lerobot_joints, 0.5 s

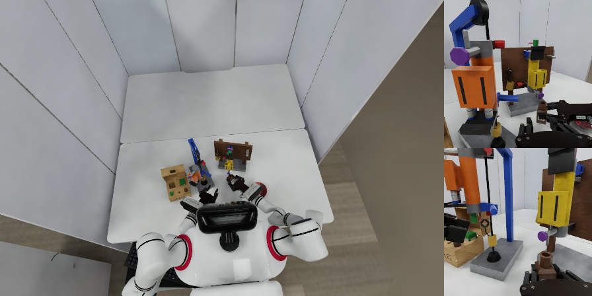R joints 15 109 -151 -50 -136 38 176, 404 -54 71, 76 60 -26, 62 -78 0, 30. L joints 25 -111 136 103 -31 -3 25, 321 50 152, 78 -50 -37, -54 -84 0, 35. Camera -112 20 1326, 49 -3 -87, -10 -100 -2
{"right_j1.pos": 14.6, "right_j2.pos": 109.0, "right_j3.pos": -151.5, "right_j4.pos": -50.4, "right_j5.pos": -135.9, "right_j6.pos": 37.7, "right_j7.pos": 175.5, "right_grip.pos": 47, "left_j1.pos": 25.4, "left_j2.pos": -111.2, "left_j3.pos": 136.5, "left_j4.pos": 103.3, "left_j5.pos": -30.6, "left_j6.pos": -3.1, "left_j7.pos": 25.4, "left_grip.pos": 55}

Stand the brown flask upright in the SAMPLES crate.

{"right_j1.pos": 13.5, "right_j2.pos": 108.1, "right_j3.pos": -153.6, "right_j4.pos": -55.0, "right_j5.pos": -137.3, "right_j6.pos": 36.6, "right_j7.pos": 174.2, "right_grip.pos": 29, "left_j1.pos": 33.3, "left_j2.pos": -100.6, "left_j3.pos": 135.3, "left_j4.pos": 115.3, "left_j5.pos": -31.2, "left_j6.pos": -9.0, "left_j7.pos": 23.2, "left_grip.pos": 57}
